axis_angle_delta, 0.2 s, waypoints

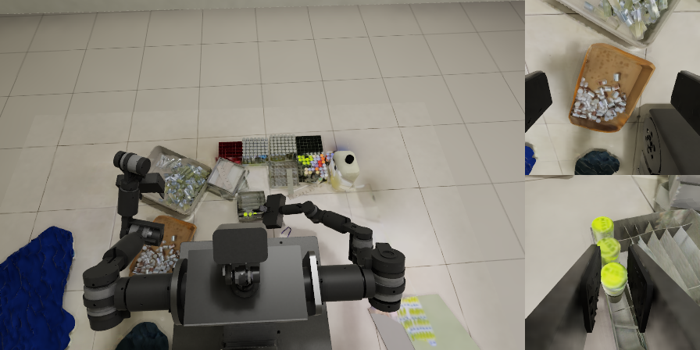R 404 -28 88, 17 76 -62, 97 -22 -1, 17. L 418 405 323, 0 -1 -100, 1 -100 1, 86. Camera -100 -36 1480, 46 -2 -89, -5 -100 0

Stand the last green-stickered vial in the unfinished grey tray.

right position: 0.0 0.0 0.0; rotation: 0.29 0.76 0.58 0.1; gripper: 3.0
left position: 0.0 0.0 0.0; rotation: 0.88 0.43 0.23 0.1
